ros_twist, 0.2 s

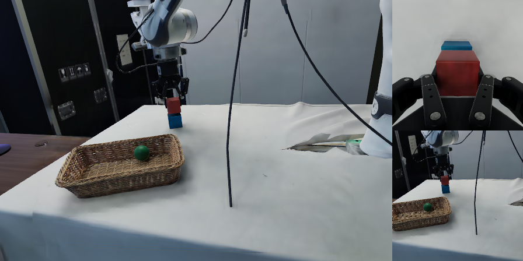R 646 -197 89, -1 -1 -100, -89 -46 1, 50. Camera 273 653 350, 30 -88 -38, -95 -29 -9

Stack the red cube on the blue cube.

twist: {linear: {x: 0.000, y: -0.001, z: -0.032}, angular: {x: 0.00, y: 0.00, z: 0.00}}
gripper: {position: 0.011}
